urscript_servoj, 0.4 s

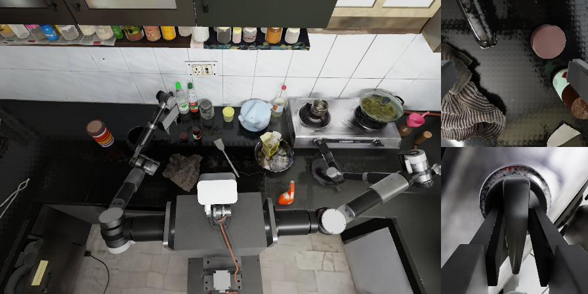R joints 13 26 -64 -109 -31 48 18, 521 -623 123, 92 -2 -38, 34 50 80, 14. L joints -145 -90 123 -71 -30 118 -96, 640 280 184, 0 0 -100, 86 -51 0, 67. Camera -177 -12 1358, 50 0 -87, -3 -100 -2
servoj([0.2305, 0.4520, -1.1103, -1.9102, -0.5480, 0.8408, 0.3133]) # right
rq_move(212) # right
servoj([-2.5255, -1.5740, 2.1512, -1.2467, -0.5212, 2.0540, -1.6676]) # left
rq_move(47) # left

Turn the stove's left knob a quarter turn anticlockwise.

servoj([0.2991, 0.6708, -1.3110, -1.9180, -0.4784, 0.9753, -0.2031]) # right
rq_move(227) # right
rq_move(51) # left
